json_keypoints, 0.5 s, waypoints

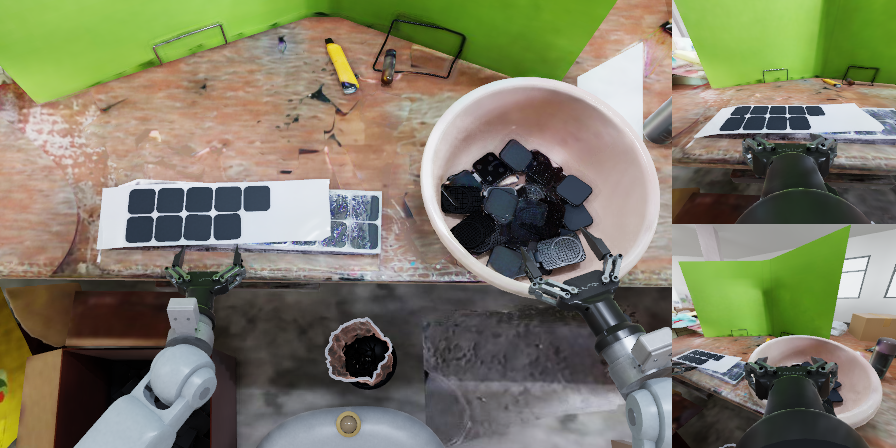R 417 -328 225, 92 25 -30, 26 -97 0, 101. L 496 248 15, 87 -3 -50, -4 -100 0, 101. Camera 186 21 1054, 31 -2 -95, -6 -100 0
{"right": {"points": [306.6, -357.4, 261.2, 401.5, -269.2, 225.5, 432.9, -386.1, 225.2]}, "left": {"points": [391.4, 251.2, 74.4, 493.4, 187.1, 14.8, 497.7, 308.0, 14.8]}}

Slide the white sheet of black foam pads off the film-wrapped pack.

{"left": {"points": [408.0, 248.9, 76.0, 509.6, 184.8, 15.8, 513.9, 305.7, 16.0]}}
